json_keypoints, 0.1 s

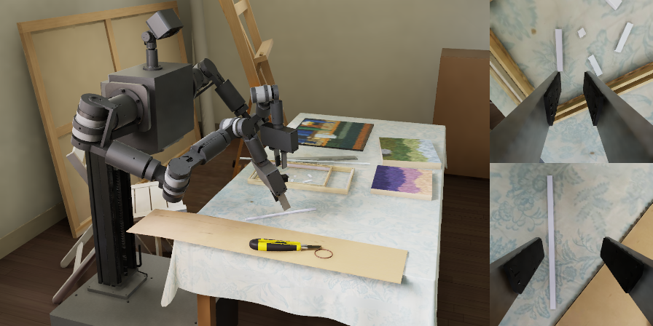R 491 -52 70, 33 27 -90, 61 -79 -1, 65. L 387 296 71, 6 13 -99, 91 -41 0, 24. Camera 951 -1677 823, -32 88 -34, 94 34 0
{"right": {"points": [452.0, -85.0, 178.9, 465.2, -18.5, 71.0, 517.7, -85.9, 69.7]}, "left": {"points": [379.4, 281.1, 189.5, 406.8, 287.3, 70.7, 366.5, 305.5, 70.6]}}

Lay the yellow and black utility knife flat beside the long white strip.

{"right": {"points": [451.2, -151.2, 166.7, 473.0, -83.7, 60.8, 517.7, -156.8, 58.1]}, "left": {"points": [379.7, 283.2, 188.5, 407.2, 289.4, 69.7, 366.5, 307.8, 69.6]}}
